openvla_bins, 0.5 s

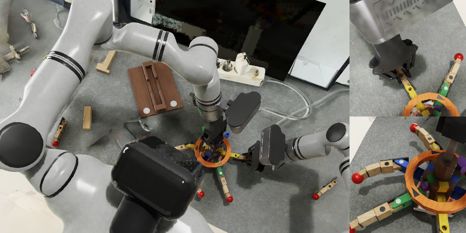R 217 127 976, -47 23 85, 18 -92 35, 15. L 114 63 885, 19 53 83, -69 68 -27, 24. Camera 1013, 0 -38 -93

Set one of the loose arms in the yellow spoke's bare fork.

123 127 128 128 128 128 0 128 128 128 128 128 128 0
